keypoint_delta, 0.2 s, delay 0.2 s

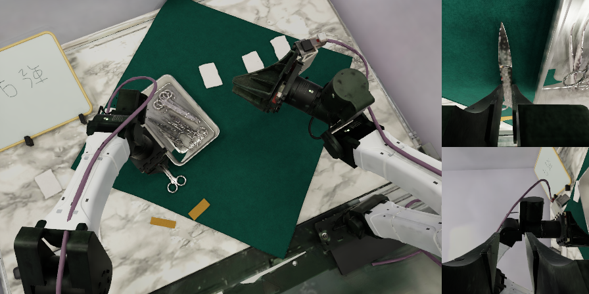R 40 525 249, -87 2 48, 1 100 -1, 34. L -156 754 124, 8 100 1, 76 -6 64, 13. Camera 774, 0 97 22, 100 0 0

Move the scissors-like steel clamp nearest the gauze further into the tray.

R500500500500495500500504500 L497422539491497519514498531
